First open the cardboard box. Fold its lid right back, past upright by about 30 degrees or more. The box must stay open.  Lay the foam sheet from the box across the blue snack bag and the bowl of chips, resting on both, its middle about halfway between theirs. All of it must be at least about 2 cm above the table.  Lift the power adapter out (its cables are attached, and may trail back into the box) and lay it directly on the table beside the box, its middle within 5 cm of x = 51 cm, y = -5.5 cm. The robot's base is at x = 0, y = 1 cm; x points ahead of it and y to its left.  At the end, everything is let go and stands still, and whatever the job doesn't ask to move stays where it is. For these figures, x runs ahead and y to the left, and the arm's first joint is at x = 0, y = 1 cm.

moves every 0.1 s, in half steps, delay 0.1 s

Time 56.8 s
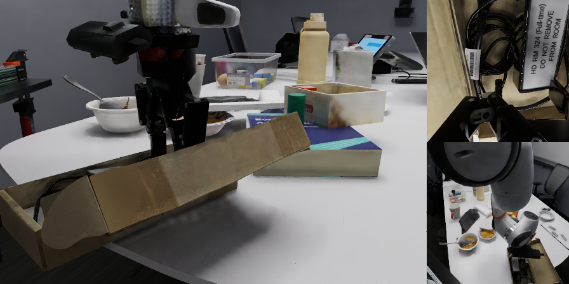C517 R485544364498600503439497579058e424384379

R448474481499496502500
R449480484
R455482486
R462482487
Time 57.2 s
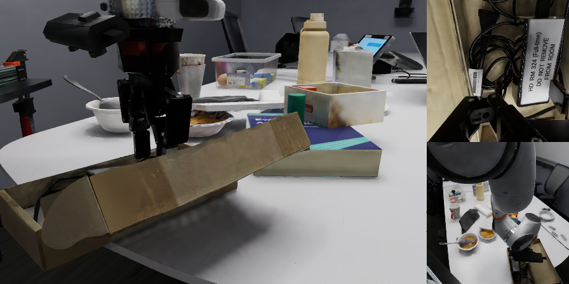C517 R480542361497600503438496579058e421382377

R468482489
R472486490498496499500
R474490491
R476496491
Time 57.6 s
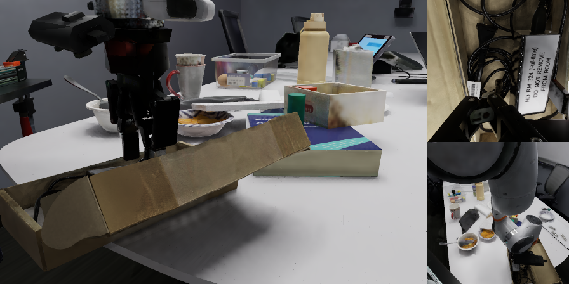C517 R477542359497600504438495578058e420382376

R478496492
R481496495
R485494496
R487494497
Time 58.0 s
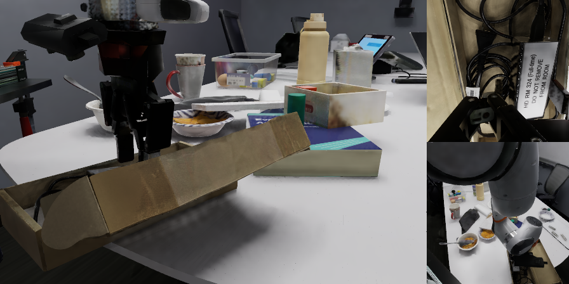C517 R476543359497600504438495578058e420382376

R488494495
R488494495
R488494495
R490492497
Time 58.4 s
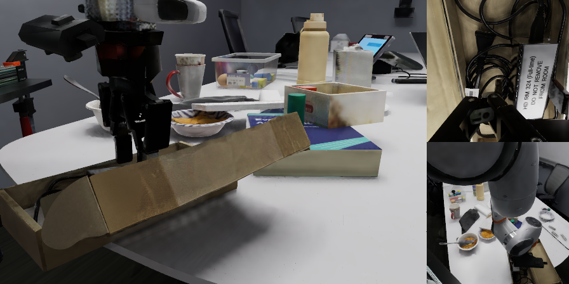C517 R475543358497600504437495578058e419382376

R494492498
R498492499
R500494500
hold
